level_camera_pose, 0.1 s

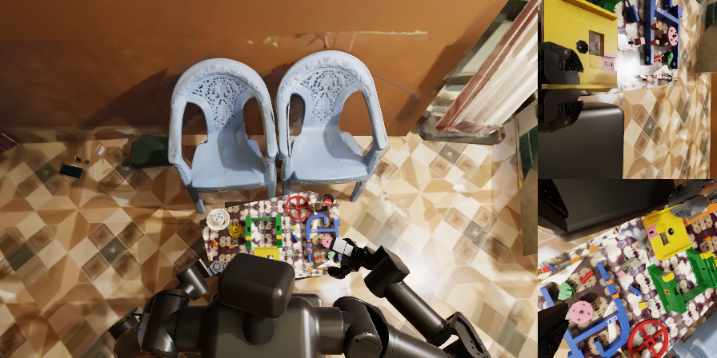R 244 1201 207, -39 90 17, 40 0 92, 82. L -54 1332 162, 77 64 0, 0 0 -100, 5. Camera 1405, -1 90 43, 100 1 0
R561800302461590517540500592082 L487833290577564500500500400005

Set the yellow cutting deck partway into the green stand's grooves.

R557800303459589519551505586081 L486828293576564509504509401000
